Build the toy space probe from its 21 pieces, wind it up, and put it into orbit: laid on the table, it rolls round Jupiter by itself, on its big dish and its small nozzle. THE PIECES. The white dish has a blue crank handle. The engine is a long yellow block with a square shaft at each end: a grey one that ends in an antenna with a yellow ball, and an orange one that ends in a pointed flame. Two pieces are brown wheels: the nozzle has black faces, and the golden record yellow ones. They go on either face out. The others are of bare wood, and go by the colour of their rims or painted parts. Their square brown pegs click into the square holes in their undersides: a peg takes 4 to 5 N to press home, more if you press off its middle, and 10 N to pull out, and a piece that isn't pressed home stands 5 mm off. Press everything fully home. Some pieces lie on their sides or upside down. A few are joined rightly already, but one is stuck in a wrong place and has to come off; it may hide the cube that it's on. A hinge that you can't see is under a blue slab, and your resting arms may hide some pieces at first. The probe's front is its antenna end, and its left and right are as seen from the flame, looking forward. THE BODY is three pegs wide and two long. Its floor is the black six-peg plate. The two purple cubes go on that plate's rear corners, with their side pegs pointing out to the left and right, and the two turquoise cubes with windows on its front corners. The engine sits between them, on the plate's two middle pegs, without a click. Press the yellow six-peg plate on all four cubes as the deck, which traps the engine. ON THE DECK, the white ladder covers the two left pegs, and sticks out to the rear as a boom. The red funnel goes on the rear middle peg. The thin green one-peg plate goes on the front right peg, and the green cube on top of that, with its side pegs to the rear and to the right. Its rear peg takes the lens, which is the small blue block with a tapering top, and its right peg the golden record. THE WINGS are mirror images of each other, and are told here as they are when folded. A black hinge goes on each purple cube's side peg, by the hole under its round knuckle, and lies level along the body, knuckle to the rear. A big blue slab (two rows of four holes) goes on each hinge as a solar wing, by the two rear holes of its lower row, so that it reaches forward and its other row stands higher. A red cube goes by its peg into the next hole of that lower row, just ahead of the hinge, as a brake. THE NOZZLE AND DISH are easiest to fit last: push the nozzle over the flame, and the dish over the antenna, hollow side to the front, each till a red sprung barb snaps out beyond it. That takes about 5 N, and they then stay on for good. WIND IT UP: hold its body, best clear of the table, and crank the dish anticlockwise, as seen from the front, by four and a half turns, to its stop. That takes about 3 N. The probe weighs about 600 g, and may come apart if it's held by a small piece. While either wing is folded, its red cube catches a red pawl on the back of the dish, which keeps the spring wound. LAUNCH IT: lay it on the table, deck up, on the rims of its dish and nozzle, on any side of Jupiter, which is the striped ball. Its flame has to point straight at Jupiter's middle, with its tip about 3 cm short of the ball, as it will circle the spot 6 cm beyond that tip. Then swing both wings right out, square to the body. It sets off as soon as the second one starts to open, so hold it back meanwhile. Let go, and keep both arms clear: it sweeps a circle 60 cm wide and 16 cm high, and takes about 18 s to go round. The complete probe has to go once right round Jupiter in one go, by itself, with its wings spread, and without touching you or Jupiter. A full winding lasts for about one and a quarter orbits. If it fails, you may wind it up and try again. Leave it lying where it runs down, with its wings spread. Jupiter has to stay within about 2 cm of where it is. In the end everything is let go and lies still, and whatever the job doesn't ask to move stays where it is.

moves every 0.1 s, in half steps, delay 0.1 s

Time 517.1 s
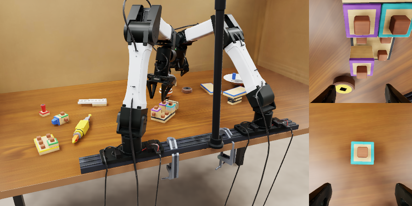C524 R527612596493587549599499516065 L502607506486597478585500447051

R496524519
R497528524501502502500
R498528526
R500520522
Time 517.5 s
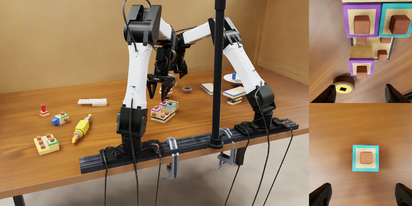C524 R526616598493587548599499516065 L502608506486596478585500447051

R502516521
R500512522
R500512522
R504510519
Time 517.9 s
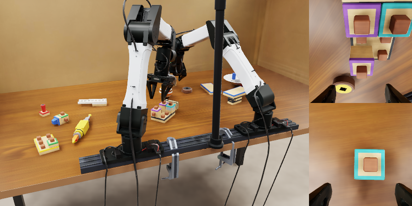C524 R525620600493587548599499516065 L502608506486596478585500447051

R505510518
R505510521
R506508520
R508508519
